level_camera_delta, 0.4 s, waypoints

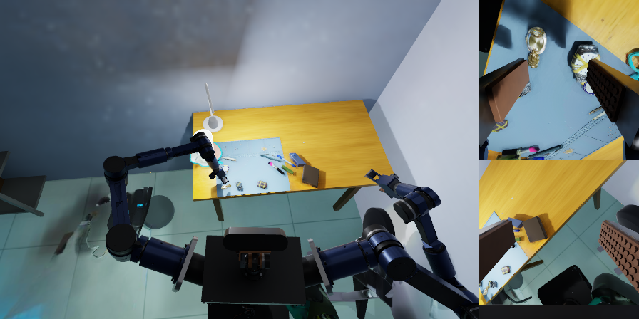R 547 992 456, 1 84 54, 73 36 -58, 75. L -115 1257 608, 12 99 12, -59 -3 80, 54. Camera 1332, -1 87 50, 100 2 0

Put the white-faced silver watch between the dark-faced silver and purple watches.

R500500500500500500500 L489520540509500494502
